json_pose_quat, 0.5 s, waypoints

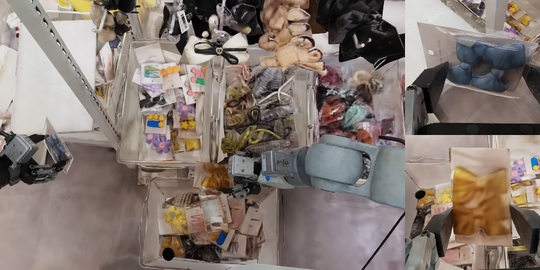R 309 42 227, 4 64 -77, 99 6 10, 60. L 324 412 287, 60 -36 -72, -60 -80 -10, 74. Camera 103 64 1082, 34 3 -94, 10 -100 0
{"right": {"position": [0.309, 0.042, 0.227], "rotation": [0.212, -0.630, -0.697, -0.267], "gripper": 0.060}, "left": {"position": [0.324, 0.412, 0.287], "rotation": [0.073, 0.873, -0.311, 0.370], "gripper": 0.074}}

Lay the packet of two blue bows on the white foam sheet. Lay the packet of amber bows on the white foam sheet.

{"right": {"position": [0.329, 0.047, 0.236], "rotation": [0.199, -0.573, -0.744, -0.282], "gripper": 0.019}, "left": {"position": [0.433, 0.506, 0.304], "rotation": [0.007, 0.829, -0.466, 0.308], "gripper": 0.035}}
